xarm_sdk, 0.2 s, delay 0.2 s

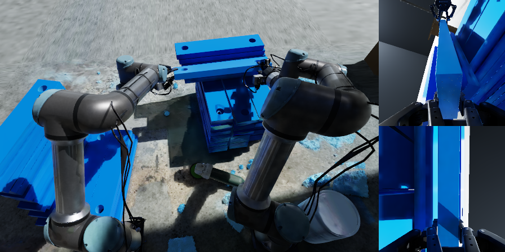R 755 -387 405, 93 6 -35, 35 2 94, 35. L 772 56 384, 55 -81 -19, -35 -2 -94, 35. Camera -112 18 1168, 56 -1 -83, -6 -100 -3
right.set_servo_cartesian([754.8, -387.2, 404.7, 110.5, -0.1, 93.9])
right.set_gripper_position(339)
left.set_servo_cartesian([771.8, 55.6, 383.5, -101.3, -17.0, -142.6])
left.set_gripper_position(339)

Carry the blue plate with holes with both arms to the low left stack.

right.set_servo_cartesian([741.7, -362.7, 407.8, 110.1, -0.1, 95.4])
right.set_gripper_position(5)
left.set_servo_cartesian([745.0, 82.0, 388.8, -101.3, -17.0, -140.9])
left.set_gripper_position(4)
